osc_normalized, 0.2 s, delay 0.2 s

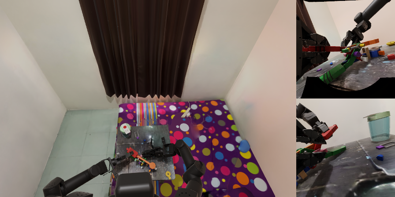R 420 -40 61, -3 94 -35, -22 -35 -91, 24. L 420 58 100, 52 -84 -16, 18 30 -94, 16. Camera -40 -46 1335, 65 -2 -76, 0 -100 2

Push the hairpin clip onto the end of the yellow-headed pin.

[-0.079, -0.058, 0.133, -0.144, -0.087, -0.005, 0.55, 0.000, 0.000, 0.000, 0.000, 0.000, 0.000, 1.00]
